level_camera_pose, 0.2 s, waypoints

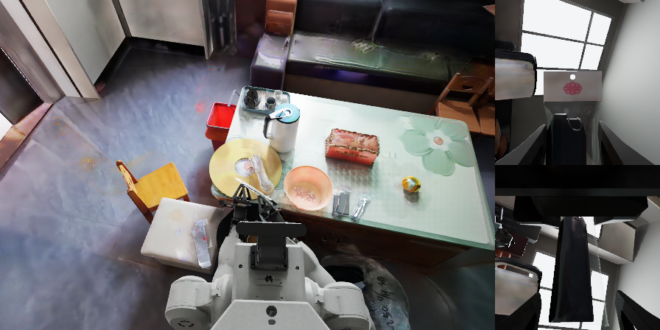R 66 1210 604, -51 -24 83, -32 -84 -44, 61. L -18 1213 660, 12 -50 86, -32 -84 -44, 42. Camera 1382, 0 84 54, 100 0 0
R517802401449476583468416456061 L496803415512450586468416456042

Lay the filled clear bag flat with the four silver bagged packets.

R515802402450476583467416456060 L496803415512450586468416456034
